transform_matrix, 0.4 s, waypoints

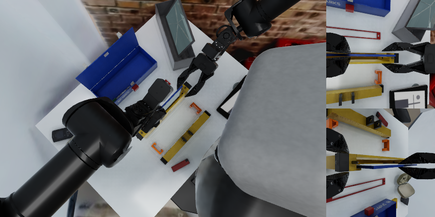R 278 -113 78, -1 83 -56, 100 1 0, 37. L 284 8 150, 0 -46 -89, -100 -1 1, 5. Camera 183 100 854, 13 -14 -98, -72 -69 0
right matrix: -0.005 1.000 -0.006 0.278 0.558 0.007 0.830 -0.113 0.830 0.001 -0.558 0.078; gripper: 0.037
left matrix: 0.008 -1.000 -0.003 0.284 -0.886 -0.006 -0.464 0.008 0.464 0.006 -0.886 0.150; gripper: 0.005

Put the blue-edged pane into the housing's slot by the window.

right matrix: -0.005 1.000 -0.006 0.278 0.559 0.008 0.829 -0.113 0.829 0.001 -0.559 0.078
left matrix: 0.010 -1.000 -0.005 0.283 -0.887 -0.006 -0.462 0.008 0.462 0.009 -0.887 0.138; gripper: 0.000
